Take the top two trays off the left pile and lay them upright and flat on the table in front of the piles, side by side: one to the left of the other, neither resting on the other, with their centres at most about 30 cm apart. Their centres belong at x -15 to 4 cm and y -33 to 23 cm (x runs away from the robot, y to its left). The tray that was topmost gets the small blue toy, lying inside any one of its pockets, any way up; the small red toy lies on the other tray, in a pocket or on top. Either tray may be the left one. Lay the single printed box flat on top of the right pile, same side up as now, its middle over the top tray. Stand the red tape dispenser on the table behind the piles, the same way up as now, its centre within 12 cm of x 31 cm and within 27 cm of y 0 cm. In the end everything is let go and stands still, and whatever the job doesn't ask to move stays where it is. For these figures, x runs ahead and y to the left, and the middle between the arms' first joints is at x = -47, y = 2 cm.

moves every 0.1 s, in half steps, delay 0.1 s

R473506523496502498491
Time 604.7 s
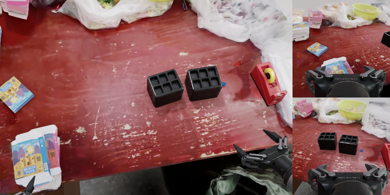C565 R575710317465556575591501542103e596673173 L412708290509556582599501488102e434663142

R445512548490502495491
R408508575488500495481e695462633
R395512583487500495485
R385538582477500488477e742408793
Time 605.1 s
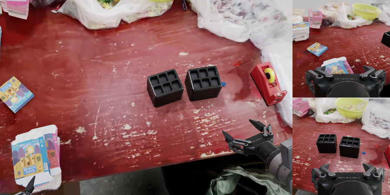C565 R566710328468560573592502539088e610674187 L412708290509556582599501488102e434663142

R376552589471502485484e663452837
R381560596470504479477e582484849
R395560601472504475485e515492835
R398556610473504473490e463496810
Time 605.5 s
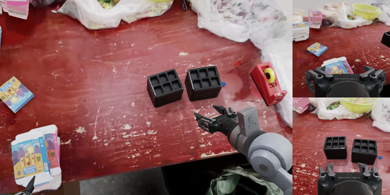C565 R544715342469568566593507537062e633670230 L412708290509556582599501488102e434663142

R394552624474506475500e423496791
R403546620478504476500e407492750
R412540613484502480500e402488705
R448518577493500487500e437486620
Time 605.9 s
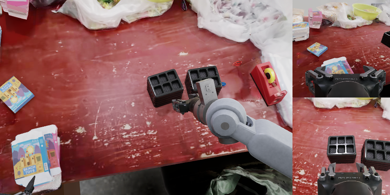C565 R527725358478580555594503534057e625672268 L412708290509556582599501488102e434663142

R486502533
R504502504
hold
hold
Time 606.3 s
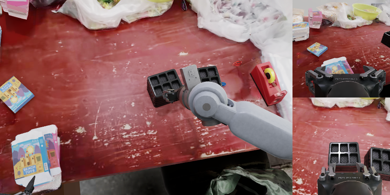C565 R523727364481582554594500534057e617671281 L412708290509556582599501488102e434663142

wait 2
R488526519
R478554538
R482560534
R491546527e487484531
R496522516500502500467e497476526
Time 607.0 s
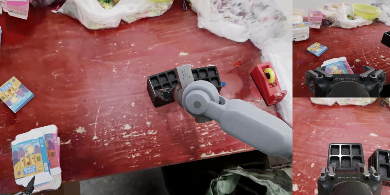C565 R520735370480582554594500534057e614673283 L412708290509556582599501488102e434663142

R503504508500500498467
R502500502500500498476
R502500500500500500489
R500500500500500500489
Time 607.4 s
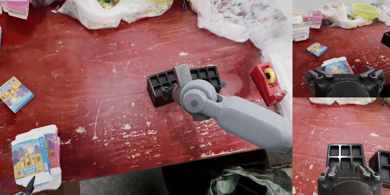C565 R520737372481582554594500534035e613670286 L412708290509556582599501488102e434663142

R500500500500500500489
R502484496
R503468492
R501448490
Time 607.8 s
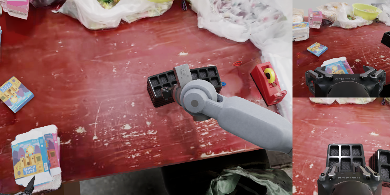C565 R520736371481582553594500533035e614669287 L412708290509556582599501488102e434663142

R499442490e518454520
R499462494e514460520
R502482502
hold
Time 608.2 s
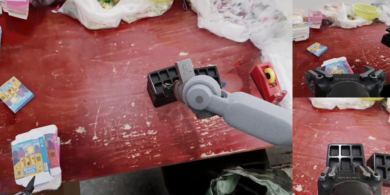C565 R520727369481582554594500534035e616664289 L412708290509556582599501488102e434663142

hold
hold
R506484466500504500490
R511472431500508500490
R511490393500508500490
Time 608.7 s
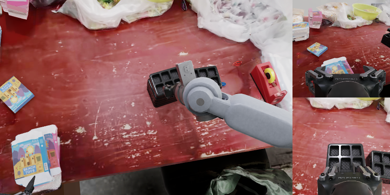C565 R522726366483582554595499531035e618664287 L412708290509556582599501488102e434663142

R514516373500510502490e534498459
R513568381498510502490e523514458
R513600401498510500490
R509624431496510498490
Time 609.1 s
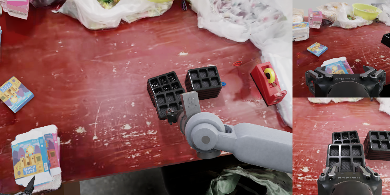C565 R525731346487581557597500523035e622665280 L412708290509556582599501488102e434663142

R503626454496510500490
R504596480496508500490
R505566488e486532478
R500528498500502500522e494520483
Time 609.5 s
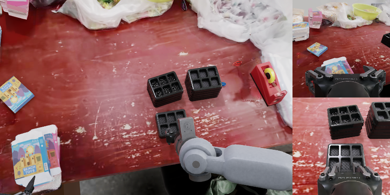C565 R526751338490582557599500517035e620672275 L412708290509556582599501488102e434663142

R501514494498500500522
R498502498500500500518
R500502500500500500506
hold
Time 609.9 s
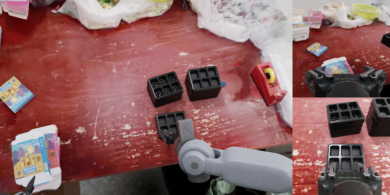C565 R526754338491582557599500517055e620674274 L412708290509556582599501488102e434663142

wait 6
R501476492
R501454486
R495428524500492500500
R491414565500486500500
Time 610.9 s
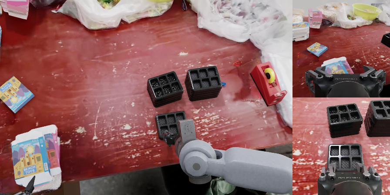C565 R526749336490583555598500518056e621673274 L412708290509556582599501488102e434663142

R492406610506484501500
R489414622504482500500
R494442614502486500500
R493462604504490500500
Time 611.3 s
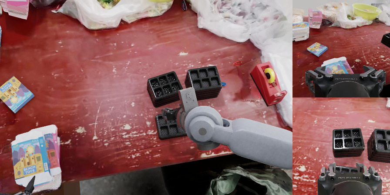C565 R523734355483583554595500530056e621666281 L412708290509556582599501488102e434663142

R496488554502494498500
R501494524
hold
hold
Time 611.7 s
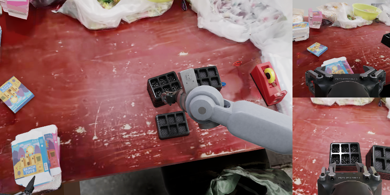C565 R522731364481582554594500533056e619664286 L412708290509556582599501488102e434663142

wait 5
R494528519
R488556539
R492562535
R497548526e485488525
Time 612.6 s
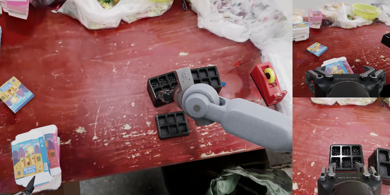C565 R520736369481581555594499534056e616666287 L412708290509556582599501488102e434663142

R499526510498500500467e496482520
R503506506500500500467
R502500502500500500476
R504500500500500500489
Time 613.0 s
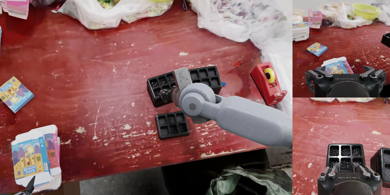C565 R519741371481582554594500534035e614664290 L412708290509556582599501488102e434663142

R504500500500500500489
R504500500500502500489
R502482500
R502462500
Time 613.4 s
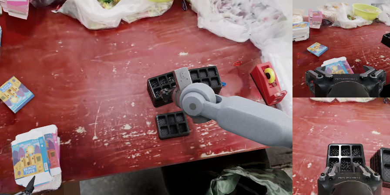C565 R520741371481582554594500534035e615664290 L412708290509556582599501488102e434663142

R500440502
R502430504e514454518
R500454504e510462517
R503480506
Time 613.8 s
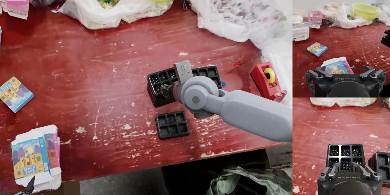C565 R519731371481582554594500534035e616660292 L412708290509556582599501488102e434663142

R504502496
hold
hold
hold
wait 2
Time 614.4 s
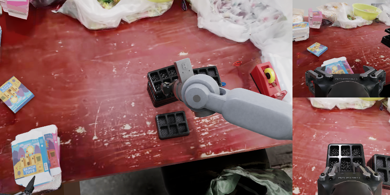C565 R520729372481582554594500534035e617658292 L412708290509556582599501488102e434663142

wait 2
R524486482
R546470467500504500490
R574460450500508500490
R583458434500508500490e575442438
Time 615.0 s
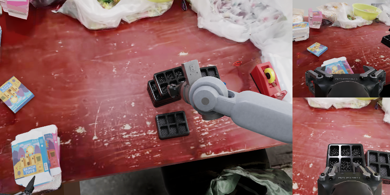C565 R527726367482582554595500531035e623654288 L412708290509556582599501488102e434663142

R596474428500508500490e579438422
R596488426502506500490
R592528427500508500490
R586558431498508498490
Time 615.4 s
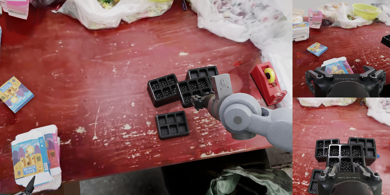C565 R546722354485581556597500525035e636644274 L412708290509556582599501488102e434663142

R564594442496508498490
R549612457498508500490
R529618471496508500490
R518612482496508498490
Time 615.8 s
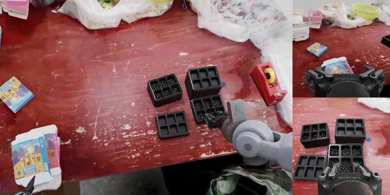C565 R557739345489581557598500519035e641642265 L412708290509556582599501488102e434663142

R503578494e485546504
R503554494e490534497
R500524500500500502522
R500510500500500502522
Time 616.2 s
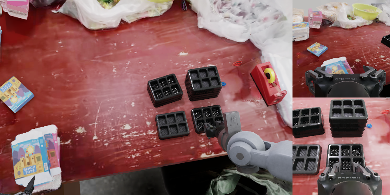C565 R559753343491582556599500517036e639649266 L412708290509556582599501488102e434663142

R500500504500500500518
R500500502500500500506
hold
hold
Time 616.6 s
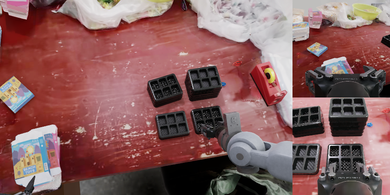C565 R559754343490582556599500517056e639649265 L412708290509556582599501488102e434663142

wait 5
R501476494
R501454486
R540442502504498500500
R576442520506496501500
R617448537506496497509
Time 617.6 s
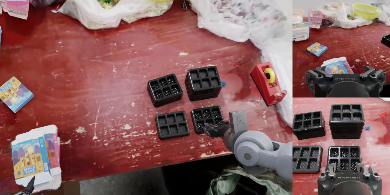C565 R563746342488582557598501518056e642642261 L412708290509556582599501488102e434663142

R620450543508494499509
R632456548508496499514
R634460548506498499509
R633462552506496499513
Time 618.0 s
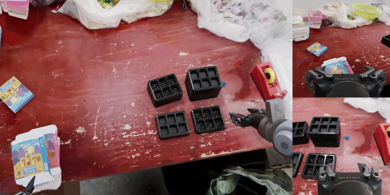C565 R585737350484579559597502523068e647627251 L412708290509556582599501488102e434663142

R633464554508496499509
R637472559508498497509
R632476562508498497505
R604492563506498499500
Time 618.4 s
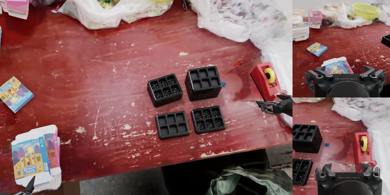C565 R608732360481576562596501528080e648621246 L412708290509556582599501488102e434663142

R580506561506500499500
R536508536
R517502514
R502496504
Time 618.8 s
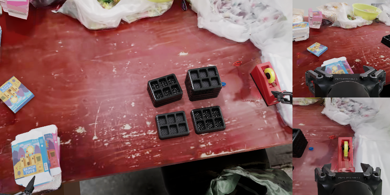C565 R621732368481575564596500529081e648623248 L412708290509556582599501488102e434663142

R500496504
R500496504
R500498504
hold
hold
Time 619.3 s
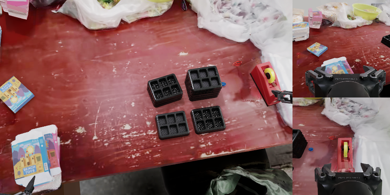C565 R621732369481574564596500529081e647625249 L412708290509556582599501488102e434663142

hold
R495522526
R491544551
R483560561
R488562559
R491552545
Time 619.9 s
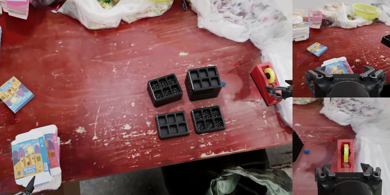C565 R618741378481574564596500529081e645633256 L412708290509556582599501488102e434663142

R494540534
R500522516498500500460
R502508504498500500460
R504502500500502500464
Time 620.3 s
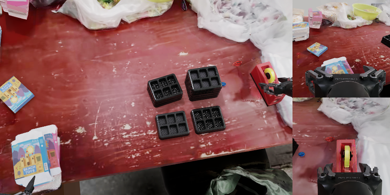C565 R617747384481574564596500529063e642640262 L412708290509556582599501488102e434663142

R500502498500500500484
R498502498500500500485
R498502498500500500485
R498502498500500500485
R494478499
R488456503
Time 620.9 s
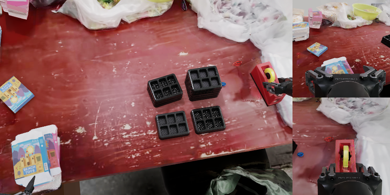C565 R617747384481575564596500529053e643639262 L412708290509556582599501488102e434663142

R483426510
R482404522
R488430521
R495464513
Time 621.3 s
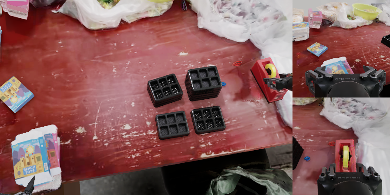C565 R614737384481575563596500529052e644635260 L412708290509556582599501488102e434663142

R499488506
R501490506
R503490506
R501490506
R501490506
R501488506
R501488506
R501490506
R503490506
R503490506
R503490506
R476472518
R449456529
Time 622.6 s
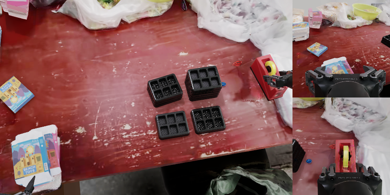C565 R614735384482575563596499528052e644635260 L412708290509556582599501488102e434663142

R409438545504502502490
R392434549
R386436548504502502490
R390438549
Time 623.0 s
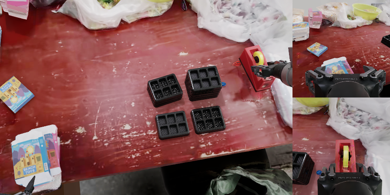C565 R599727391484576563597499526052e642638264 L412708290509556582599501488102e434663142

R386444548504500502490
R386446550504502502490
R386452550
R384456550504500502490
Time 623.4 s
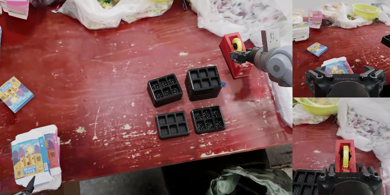C565 R578719399485576564597499523052e636644275 L412708290509556582599501488102e434663142

R386466550504502502490
R388474550
R388492550502502502490e431512577
R390504551502504500490e425506577
